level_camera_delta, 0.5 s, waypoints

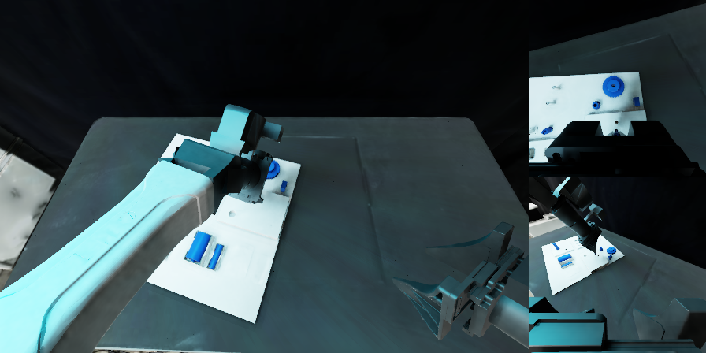R 218 369 54, -48 53 70, 83 0 56, 73. L -39 463 227, 22 86 47, 92 -3 -38, 10. Camera 530, -2 86 51, 100 3 0

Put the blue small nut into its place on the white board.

R500500500500500500500 L314480442499459503490
